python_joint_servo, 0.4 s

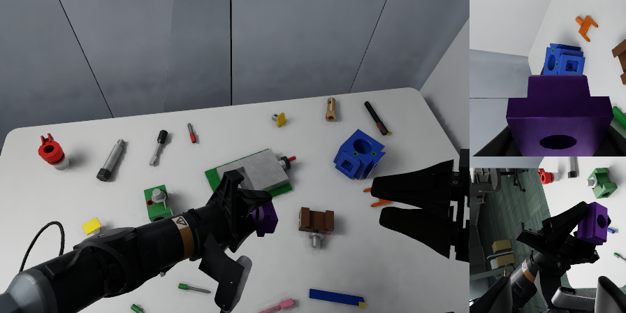R joints 25 39 -51 34 55 52, 140 -140 386, 48 75 -46, -26 -38 -89, 52. L joints -46 78 -35 50 -22 37, 213 -18 247, 37 -83 -41, -39 27 -88, 43. Camera 10 48 710, 55 -8 -83, -14 -99 0
right.servo_j([0.430, 0.675, -0.888, 0.592, 0.962, 0.908])
right.gripper.move(0.052)
left.servo_j([-0.807, 1.362, -0.608, 0.876, -0.387, 0.642])
left.gripper.move(0.043)

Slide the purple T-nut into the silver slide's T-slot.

right.servo_j([0.589, 0.873, -0.946, 0.732, 0.825, 1.078])
left.servo_j([-0.708, 1.265, -0.555, 0.841, -0.682, 0.478])
left.gripper.move(0.000)
